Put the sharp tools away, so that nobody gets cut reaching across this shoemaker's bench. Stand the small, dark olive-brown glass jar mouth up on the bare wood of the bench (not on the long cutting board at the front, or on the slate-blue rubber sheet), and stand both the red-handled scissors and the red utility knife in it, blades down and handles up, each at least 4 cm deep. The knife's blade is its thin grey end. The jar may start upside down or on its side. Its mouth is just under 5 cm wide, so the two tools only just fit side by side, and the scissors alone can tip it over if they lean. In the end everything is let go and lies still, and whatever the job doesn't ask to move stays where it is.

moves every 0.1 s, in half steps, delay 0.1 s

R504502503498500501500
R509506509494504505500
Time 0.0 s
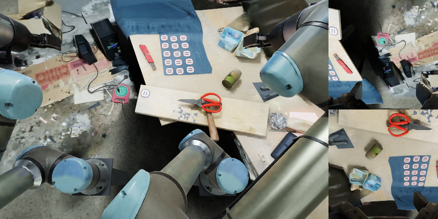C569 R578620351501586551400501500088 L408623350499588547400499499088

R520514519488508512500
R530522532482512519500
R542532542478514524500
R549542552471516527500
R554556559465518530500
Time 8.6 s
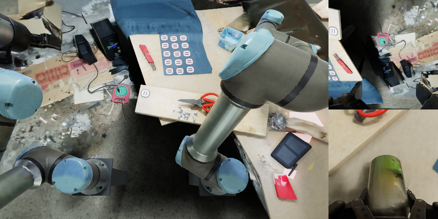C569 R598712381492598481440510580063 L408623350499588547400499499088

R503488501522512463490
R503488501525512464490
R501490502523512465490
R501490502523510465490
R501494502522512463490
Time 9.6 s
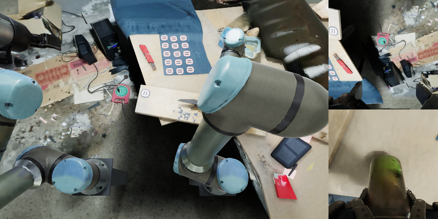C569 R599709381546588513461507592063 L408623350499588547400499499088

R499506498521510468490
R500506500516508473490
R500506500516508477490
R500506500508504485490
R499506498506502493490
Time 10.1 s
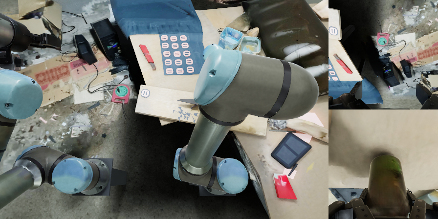C569 R599710381564574521468501595063 L408623350499588547400499499088

R500506500
R498508501503502496490
R498508501
R498508501502502495490
R500508500
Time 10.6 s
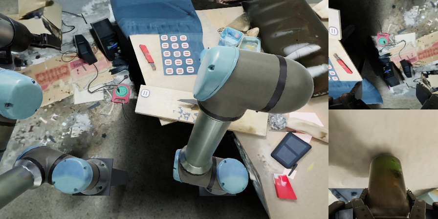C569 R599711381566572521469501595063 L408623350499588547400499499088

R499508498503502496490
R500506500
R500504500
R498504501
hold
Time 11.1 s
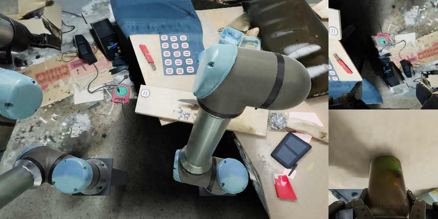C569 R599712381567571521470500595063 L408623350499588547400499499088

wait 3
R500500500500500500525
R500500500500500500525
R498498501500500500525
R498498501500500500520
R493492499500500500508
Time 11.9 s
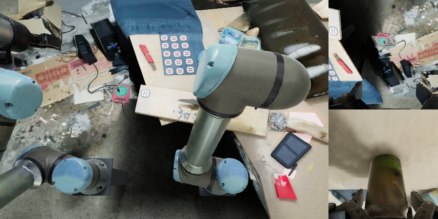C569 R599712381567571521470500595088 L408623350499588547400499499088

R489486496
R485480496
R481480493
R481480493
R481480493
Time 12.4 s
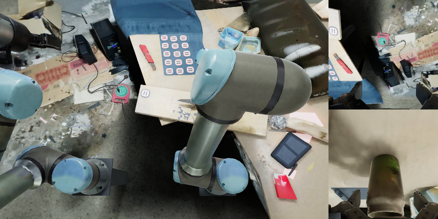C569 R596708380567571522470500595088 L408623350499588547400499499088

R481480493
R481480493
R481480493
R481480493
R481480493
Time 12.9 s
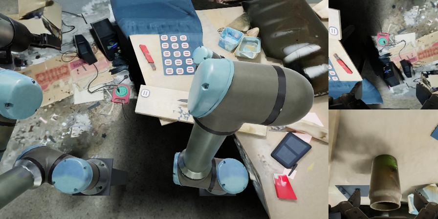C569 R592704379567571521470500595088 L408623350499588547400499499088

R481480493
R481480493
R481480493
R488486497
R496492500
